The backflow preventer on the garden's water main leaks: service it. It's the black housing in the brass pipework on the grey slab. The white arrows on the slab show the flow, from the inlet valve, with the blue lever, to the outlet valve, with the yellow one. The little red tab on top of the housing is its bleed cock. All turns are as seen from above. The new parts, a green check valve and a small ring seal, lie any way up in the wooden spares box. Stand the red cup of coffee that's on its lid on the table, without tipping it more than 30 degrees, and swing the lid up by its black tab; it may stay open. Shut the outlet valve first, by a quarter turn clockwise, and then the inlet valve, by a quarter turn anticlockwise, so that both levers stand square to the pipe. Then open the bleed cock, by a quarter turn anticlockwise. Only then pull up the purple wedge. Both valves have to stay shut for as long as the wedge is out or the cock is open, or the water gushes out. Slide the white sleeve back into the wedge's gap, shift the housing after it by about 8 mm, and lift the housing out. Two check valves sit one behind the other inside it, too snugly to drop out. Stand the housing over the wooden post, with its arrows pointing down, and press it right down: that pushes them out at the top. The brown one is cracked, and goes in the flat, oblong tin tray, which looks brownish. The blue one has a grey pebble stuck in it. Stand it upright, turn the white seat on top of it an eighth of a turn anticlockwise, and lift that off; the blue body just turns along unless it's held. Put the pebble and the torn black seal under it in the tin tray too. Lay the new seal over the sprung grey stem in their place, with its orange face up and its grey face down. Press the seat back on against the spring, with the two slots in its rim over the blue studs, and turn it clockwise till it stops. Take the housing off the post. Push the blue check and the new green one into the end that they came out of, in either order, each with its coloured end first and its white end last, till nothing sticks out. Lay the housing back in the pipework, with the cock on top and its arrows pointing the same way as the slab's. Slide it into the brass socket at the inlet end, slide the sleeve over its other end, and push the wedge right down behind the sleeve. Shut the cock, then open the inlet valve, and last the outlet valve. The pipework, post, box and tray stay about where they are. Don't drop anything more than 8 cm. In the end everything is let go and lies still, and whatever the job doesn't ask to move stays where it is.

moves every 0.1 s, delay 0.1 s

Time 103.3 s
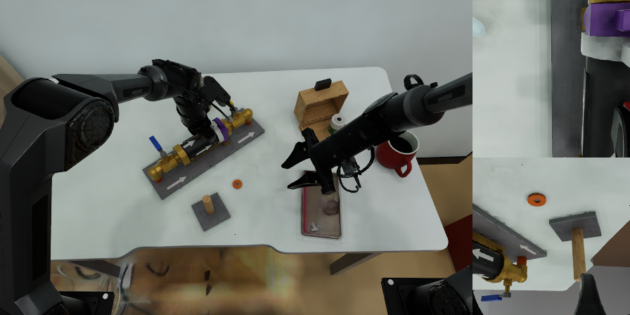C561 R522646320434574487519500402045 L472658358506599513559507420007

L500500500500500500493
L500500500500500500493
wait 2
L500500500500498499493
L500500500500495499493
L500500500499483497493
L500500500498470495493
L500501500497459493493
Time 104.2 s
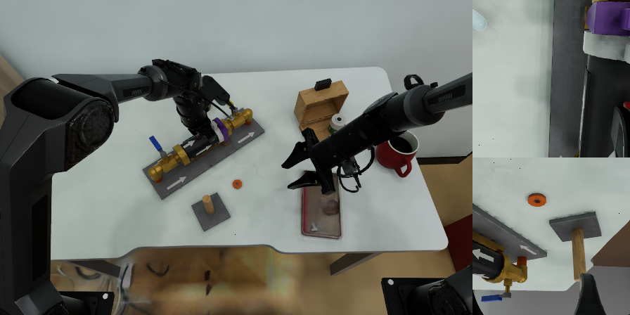C561 R522646320434574487518500402045 L472658358506599513566506425007

L500501500496454492493
L500500500496451492493
L500500500496451492494
L501501500496450492494
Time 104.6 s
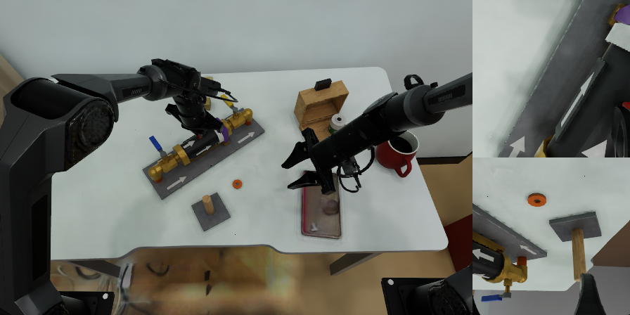C561 R522646320434574487518500402045 L472658358506599514593500464007

L501501500496450491494
L501500500496450491494
L502500500496450491494
L502500499496452491494
